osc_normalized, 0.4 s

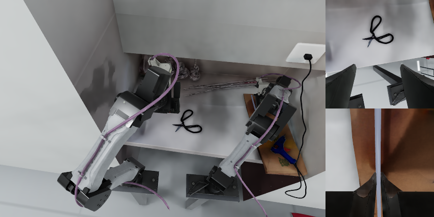R 378 -422 42, 35 -5 -94, 6 -100 7, 6. L 207 46 318, 69 -33 -64, -18 -94 29, 69. Camera -183 49 896, 54 3 -84, 8 -100 2

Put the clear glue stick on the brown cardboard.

[0.003, -0.004, 0.002, 0.000, 0.000, 0.000, 1.00, -0.047, 0.226, 0.163, 0.123, -0.082, 0.096, -0.73]
